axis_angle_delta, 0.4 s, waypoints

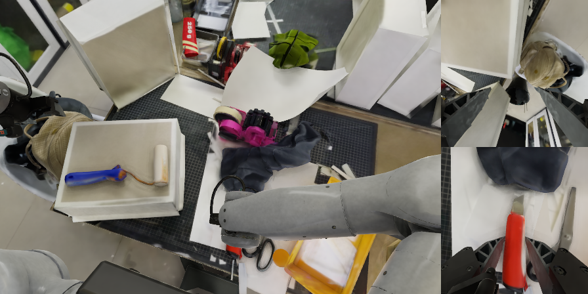R 249 -36 19, 14 2 -99, 20 -98 1, 35. L 325 520 188, 33 -1 -94, -46 87 -17, 83. Camera 103 -37 787, 42 14 -90, 32 -95 0

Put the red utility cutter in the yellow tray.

right position: 0.1 0.1 5.1; rotation: 0.63 -0.72 0.28 0.4; gripper: 0.0
left position: 0.0 0.0 0.0
